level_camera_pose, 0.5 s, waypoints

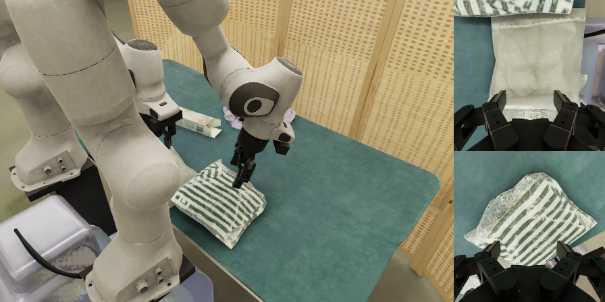R 25 613 672, -34 94 -2, 4 0 -100, 85. L -208 634 797, -1 100 -1, -68 -1 -73, 70. Camera 721, 0 62 78, 100 0 0
R506653418466594498504500400085 L448658449499600499432499427070

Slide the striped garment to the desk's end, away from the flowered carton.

R502669419466594499504500400085 L452662444500600500432500427018
